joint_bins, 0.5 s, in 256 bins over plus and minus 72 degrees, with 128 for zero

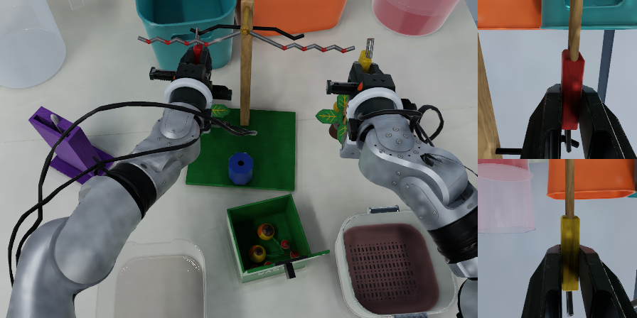R joints -68 -73 39 -1 -79 -30 45, 429 -230 235, 93 -15 -34, 16 99 -1, 12. L joints -107 15 -120 49 45 14 -21, 510 -12 197, 97 -18 -19, 18 98 1, 12. Camera 80 -32 682, 45 -4 -89, -9 -100 0

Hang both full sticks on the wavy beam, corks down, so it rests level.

128 128 128 128 128 128 128 0 128 148 125 112 131 134 135 1
